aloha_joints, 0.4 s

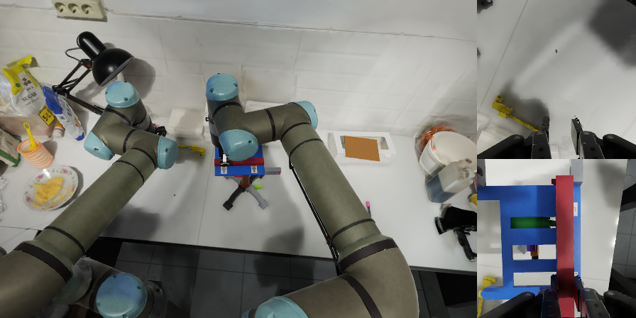R joints 110 -94 97 -95 -90 -75, 394 20 310, 2 0 -100, -99 -10 -2, 19. L joints 74 -100 115 -116 -85 -42, 476 288 248, 19 3 -98, -45 89 -6, 27. Camera -96 -38 1053, 56 2 -83, 6 -100 2
[1.284, -1.749, 2.005, -2.018, -1.492, -0.740, 0.31, 1.926, -1.643, 1.700, -1.665, -1.579, -1.309, 0.22]

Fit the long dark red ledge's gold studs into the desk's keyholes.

[1.284, -1.749, 2.005, -2.018, -1.492, -0.740, 0.31, 1.926, -1.640, 1.708, -1.676, -1.580, -1.308, 0.00]
